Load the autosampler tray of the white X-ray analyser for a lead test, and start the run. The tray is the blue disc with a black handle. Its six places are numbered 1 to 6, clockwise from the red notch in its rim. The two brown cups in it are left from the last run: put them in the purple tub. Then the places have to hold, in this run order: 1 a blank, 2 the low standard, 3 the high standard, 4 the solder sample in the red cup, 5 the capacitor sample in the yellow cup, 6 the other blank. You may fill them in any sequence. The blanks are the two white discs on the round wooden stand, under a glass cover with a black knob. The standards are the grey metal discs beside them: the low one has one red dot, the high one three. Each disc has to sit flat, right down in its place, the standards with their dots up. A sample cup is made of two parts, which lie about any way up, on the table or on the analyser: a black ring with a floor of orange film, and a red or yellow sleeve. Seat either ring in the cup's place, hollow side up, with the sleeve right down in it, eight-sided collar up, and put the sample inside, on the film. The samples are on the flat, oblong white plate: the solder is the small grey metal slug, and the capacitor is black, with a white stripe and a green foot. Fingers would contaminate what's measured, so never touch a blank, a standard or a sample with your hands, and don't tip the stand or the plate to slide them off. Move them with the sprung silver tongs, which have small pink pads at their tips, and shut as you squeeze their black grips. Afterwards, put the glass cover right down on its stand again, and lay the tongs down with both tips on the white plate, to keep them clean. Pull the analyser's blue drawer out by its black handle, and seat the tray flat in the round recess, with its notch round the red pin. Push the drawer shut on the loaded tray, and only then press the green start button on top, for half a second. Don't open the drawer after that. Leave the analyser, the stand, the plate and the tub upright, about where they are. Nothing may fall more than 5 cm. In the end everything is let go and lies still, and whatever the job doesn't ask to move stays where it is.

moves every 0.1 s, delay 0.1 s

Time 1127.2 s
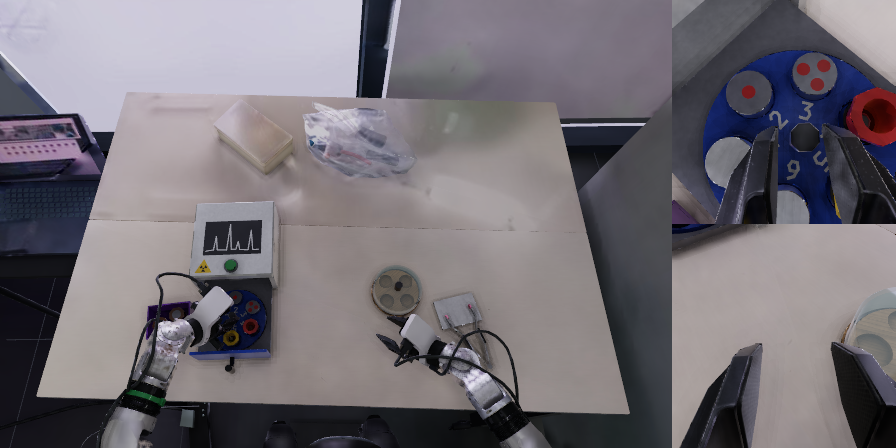C564 R526734303425543550555501583038e582704238 L448737309545576548574499432024e424687243

L497472494503500496500
L498464493506500493500
L501466492511500489500
L506469494516500486500
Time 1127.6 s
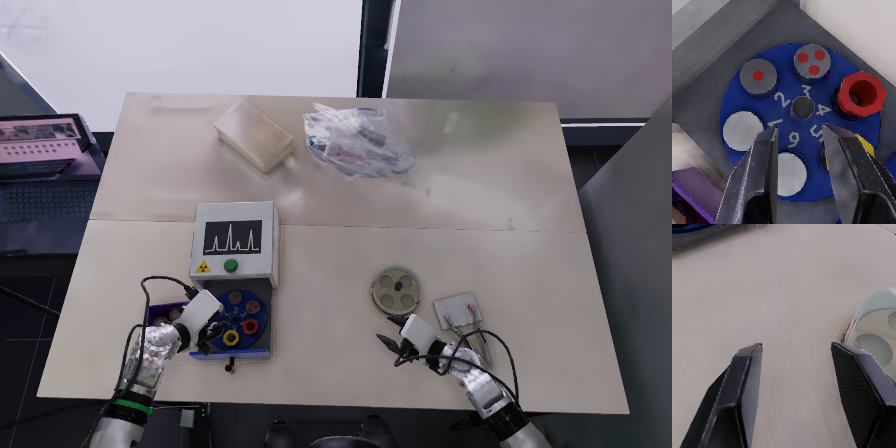C564 R526734303425543550555501583038e582704238 L444730305546574549574498433024e423681238

L507471488518498486488
L506465484520496489488
L502463484519495494493
L498471478514495499487
